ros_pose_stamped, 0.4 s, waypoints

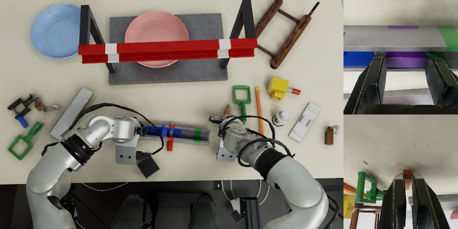R 364 -174 14, 49 -6 -87, 11 99 0, 8. L 328 88 33, 25 -1 -97, 8 100 1, 38. Camera 136 -21 830, 28 1 -96, 2 -100 0
right_pose: {position: {x: 0.3642, y: -0.1737, z: 0.0136}, orientation: {x: 0.054, y: 0.965, z: -0.014, w: 0.257}}
right_gripper: {position: 0.0078}
left_pose: {position: {x: 0.3282, y: 0.0881, z: 0.0328}, orientation: {x: 0.038, y: 0.991, z: -0.001, w: 0.127}}
left_gripper: {position: 0.0377}

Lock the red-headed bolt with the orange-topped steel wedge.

right_pose: {position: {x: 0.3639, y: -0.1734, z: 0.0136}, orientation: {x: 0.051, y: 0.964, z: -0.013, w: 0.261}}
right_gripper: {position: 0.0000}
left_pose: {position: {x: 0.3250, y: 0.0871, z: 0.0379}, orientation: {x: 0.038, y: 0.992, z: -0.006, w: 0.116}}
left_gripper: {position: 0.0000}
